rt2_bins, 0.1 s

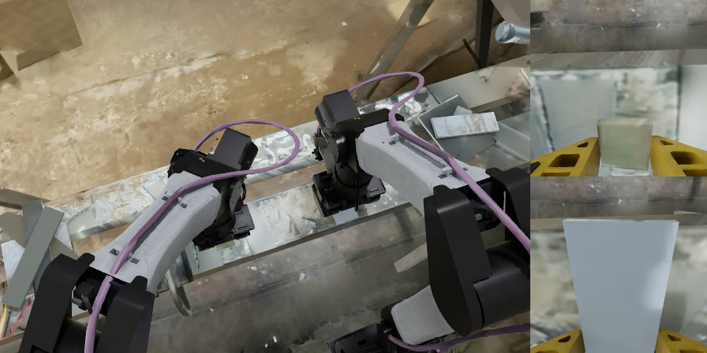R 244 -242 23, -3 0 -100, -4 -100 0, 42. L 267 -26 19, -1 1 -100, -4 -100 -1, 31. Camera 39 -17 804, 36 -14 -92, -36 -93 0

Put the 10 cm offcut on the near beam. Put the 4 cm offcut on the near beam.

0 128 129 128 128 128 131 255 127 129 127 128 128 128 255
